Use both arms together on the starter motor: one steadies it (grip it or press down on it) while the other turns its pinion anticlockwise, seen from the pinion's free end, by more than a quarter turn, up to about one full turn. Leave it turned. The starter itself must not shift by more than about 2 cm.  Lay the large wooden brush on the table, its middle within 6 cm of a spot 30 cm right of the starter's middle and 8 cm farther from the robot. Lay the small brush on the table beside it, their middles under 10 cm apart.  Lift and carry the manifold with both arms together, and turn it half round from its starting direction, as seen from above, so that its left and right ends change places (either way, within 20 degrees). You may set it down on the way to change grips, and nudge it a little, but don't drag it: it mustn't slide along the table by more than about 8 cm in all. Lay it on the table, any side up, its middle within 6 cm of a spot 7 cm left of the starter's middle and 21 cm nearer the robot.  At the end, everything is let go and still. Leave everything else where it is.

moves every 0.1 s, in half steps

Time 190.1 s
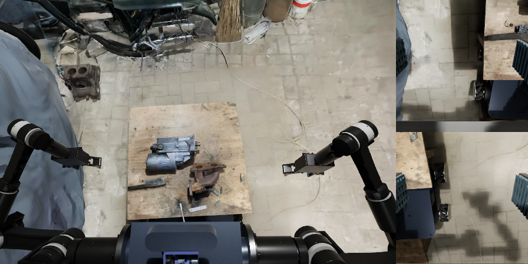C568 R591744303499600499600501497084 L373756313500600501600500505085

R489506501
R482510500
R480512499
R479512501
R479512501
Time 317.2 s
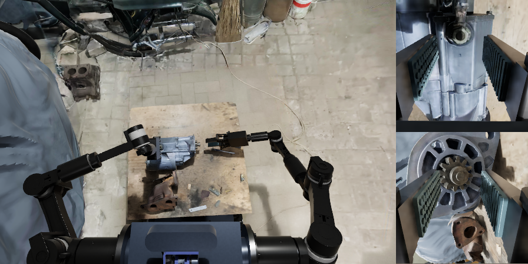C568 R503810361405530499530594483036 L442790348498594534496466594039

done
